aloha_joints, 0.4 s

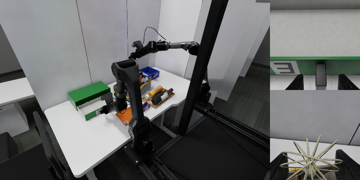R joints 39 109 -97 -46 37 54, 493 -58 299, 85 10 -52, 13 -99 1, 45. L joints -7 105 -21 -7 -44 1, 355 288 57, 80 1 -60, 1 -100 0, 33. Camera -306 599 662, 64 -55 -54, -65 -76 0
[-0.116, 1.824, -0.367, -0.123, -0.765, 0.015, 0.33, 0.677, 1.908, -1.693, -0.802, 0.650, 0.949, 0.45]

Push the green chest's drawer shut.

[-0.116, 1.825, -0.366, -0.123, -0.767, 0.015, 0.34, 0.673, 1.919, -1.603, -0.907, 0.578, 1.076, 0.00]
